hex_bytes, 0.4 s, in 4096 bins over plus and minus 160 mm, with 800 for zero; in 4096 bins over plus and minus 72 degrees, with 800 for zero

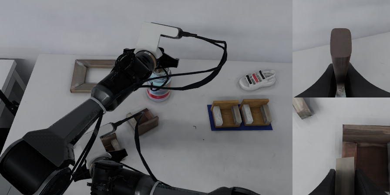R -135 701 262, -26 83 49, 88 0 47, 16. L 29 538 512, 27 57 78, 95 -4 -30, 7. Camera 762, 0 83 56, 100 0 0

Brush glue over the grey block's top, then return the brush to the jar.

7EB81B85B7F5808801FFF6667E090E8017F6806FE4
